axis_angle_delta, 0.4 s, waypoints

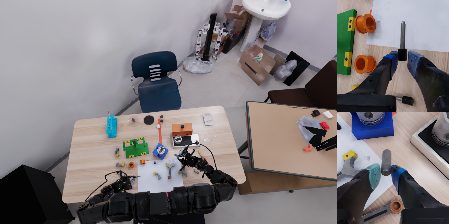R 284 -114 66, 49 60 -63, 74 -67 -7, 13. L 185 190 44, 44 -63 -63, -87 -14 -47, 12. Camera -42 -37 1251, 50 -3 -87, -11 -99 -2

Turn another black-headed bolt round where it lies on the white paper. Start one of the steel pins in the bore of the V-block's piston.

right position: 0.0 2.3 -0.5; rotation: 0.65 -0.74 0.18 16.3; gripper: 0.0
left position: 0.9 0.1 0.0; rotation: 0.17 -0.22 -0.96 16.3; gripper: 0.0
